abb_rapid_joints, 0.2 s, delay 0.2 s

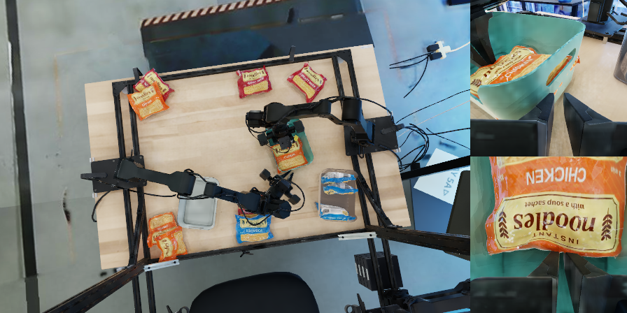R joints -15 117 75 -63 -15 -115, 34 -154 28, -31 -17 -93, -18 98 -12, 3. L joints -22 153 114 -2 -57 -34, -100 -159 42, 62 -70 -35, -76 -65 -3, 9. Camera -209 74 1448, 15 -2 -99, -15 -99 0
T_ROB_R: MoveAbsJ [-14.6,116.9,75.1,-62.8,-15.1,-115.5], vmax, fine, tool0;
T_ROB_R: g_MoveTo 3.2;
T_ROB_L: MoveAbsJ [-21.7,153.0,114.5,-1.8,-57.3,-34.2], vmax, fine, tool0;
T_ROB_L: g_MoveTo 8.6;

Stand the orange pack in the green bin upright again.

T_ROB_R: MoveAbsJ [-18.9,120.0,80.9,-72.5,-24.0,-121.9], vmax, fine, tool0;
T_ROB_R: g_MoveTo 3.1;
T_ROB_L: MoveAbsJ [-21.4,152.8,113.9,-1.0,-57.6,-33.7], vmax, fine, tool0;
T_ROB_L: g_MoveTo 9.3;
